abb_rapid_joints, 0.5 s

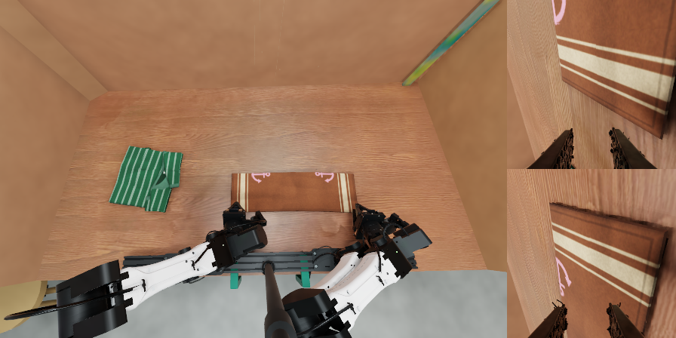R joints -63 29 9 -43 -43 40, 164 -316 69, 75 -1 -66, -66 5 -75, 21. L joints -70 67 19 -20 -45 31, 178 105 72, 75 0 -66, -66 4 -75, 26. Camera 67 35 782, 34 0 -94, -3 -100 -2
T_ROB_R: MoveAbsJ [-62.7,29.2,9.2,-43.3,-43.0,40.2], vmax, fine, tool0;
T_ROB_R: g_MoveTo 21.1;
T_ROB_L: MoveAbsJ [-70.1,67.5,19.0,-20.3,-45.2,31.2], vmax, fine, tool0;
T_ROB_L: g_MoveTo 25.8;

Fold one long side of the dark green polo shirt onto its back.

T_ROB_R: MoveAbsJ [-8.4,33.5,31.5,-61.8,-4.8,69.5], vmax, fine, tool0;
T_ROB_R: g_MoveTo 42.2;
T_ROB_L: MoveAbsJ [-42.4,58.2,36.6,-49.0,-16.5,35.5], vmax, fine, tool0;
T_ROB_L: g_MoveTo 42.6;
